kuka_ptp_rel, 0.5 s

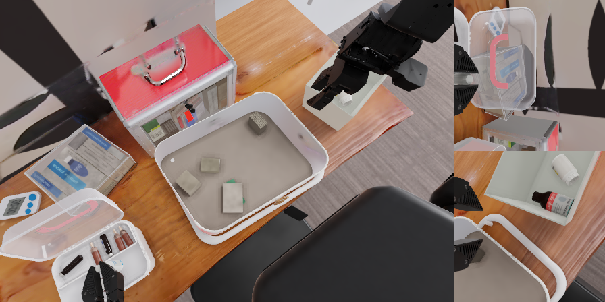R joints -165 -82 157 -125 56 -78 36, 327 -351 230, 26 0 -97, -55 82 -15, 40. L joints 95 44 31 -150 37 -15 22, 279 301 219, 92 -8 -38, -8 -100 0, 15. Camera 164 53 821, 27 -20 -94, -59 -81 0

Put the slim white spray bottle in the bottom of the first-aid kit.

R: GRIP(41.6)
L: PTP_REL {A1 -15.90, A2 4.58, A3 -17.29, A4 14.50, A5 -4.41, A6 -4.49, A7 1.19}
L: GRIP(8.8)
